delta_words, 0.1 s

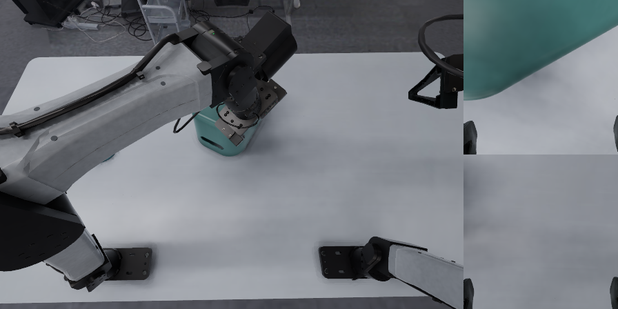R 352 264 223, -2 89 46, 100 0 5, 98. L 52 396 259, 28 92 29, 69 -40 61, 97. Camera 574, 0 92 39, 100 0 0

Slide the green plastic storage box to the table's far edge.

R right 0 L right 35 up 8 away 18 tipnear 8 ccw 14 tipright 7 open 1
